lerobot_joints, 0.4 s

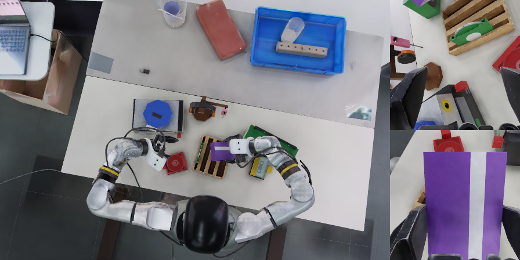R joints -85 -72 93 -4 61 -6 57, 244 -53 124, -16 74 -65, 98 21 -1, 64. L joints -10 88 -12 -11 -28 -34 -57, 223 138 146, 18 -76 -62, -76 29 -58, 66. Camera 106 41 1333, 16 2 -99, 14 -99 0
{"right_j1.pos": -85.1, "right_j2.pos": -72.4, "right_j3.pos": 93.3, "right_j4.pos": -3.9, "right_j5.pos": 61.3, "right_j6.pos": -5.9, "right_j7.pos": 56.6, "right_grip.pos": 79, "left_j1.pos": -10.4, "left_j2.pos": 88.5, "left_j3.pos": -12.0, "left_j4.pos": -10.7, "left_j5.pos": -27.9, "left_j6.pos": -34.0, "left_j7.pos": -57.0, "left_grip.pos": 82}

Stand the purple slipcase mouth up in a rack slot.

{"right_j1.pos": -81.4, "right_j2.pos": -78.2, "right_j3.pos": 92.1, "right_j4.pos": -6.3, "right_j5.pos": 75.6, "right_j6.pos": -3.1, "right_j7.pos": 49.2, "right_grip.pos": 71, "left_j1.pos": -28.0, "left_j2.pos": 79.5, "left_j3.pos": -18.5, "left_j4.pos": -22.7, "left_j5.pos": -10.6, "left_j6.pos": -25.0, "left_j7.pos": -57.1, "left_grip.pos": 71}
